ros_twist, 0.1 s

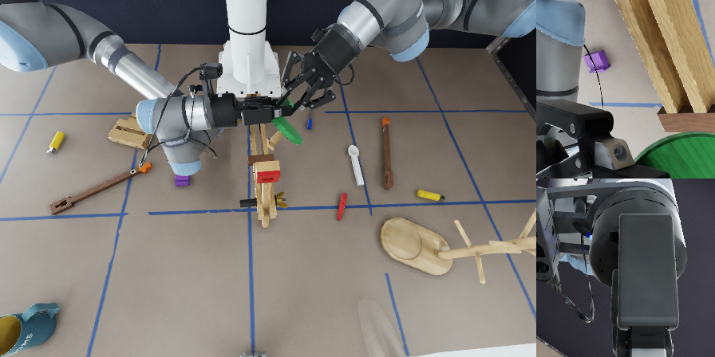R 453 87 312, -1 100 8, 84 -3 55, 65. L 452 86 314, 39 -66 -64, 38 75 -54, 32. Camera 807 5 703, -41 7 -91, 6 100 5

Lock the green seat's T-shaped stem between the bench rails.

right_twist: {linear: {x: 0.000, y: 0.000, z: 0.000}, angular: {x: 0.00, y: 0.00, z: 0.00}}
right_gripper: {position: 0.025}
left_twist: {linear: {x: 0.002, y: -0.003, z: -0.003}, angular: {x: 0.00, y: 0.00, z: 0.00}}
left_gripper: {position: 0.028}
